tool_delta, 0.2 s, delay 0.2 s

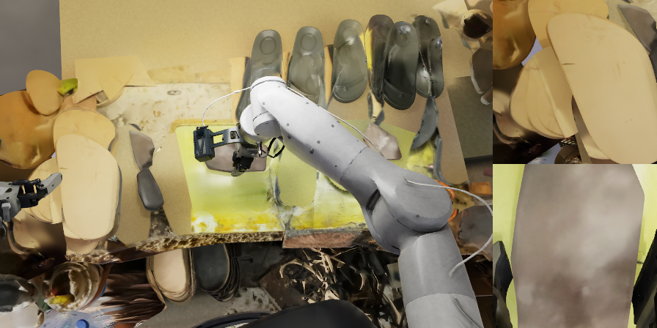R -30 946 399, -33 94 -3, -10 0 99, 84. L -394 709 277, 7 59 80, 99 2 -11, 126. Camera 957, 0 93 38, 100 0 0

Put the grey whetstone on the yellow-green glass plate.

R503501505500501500458
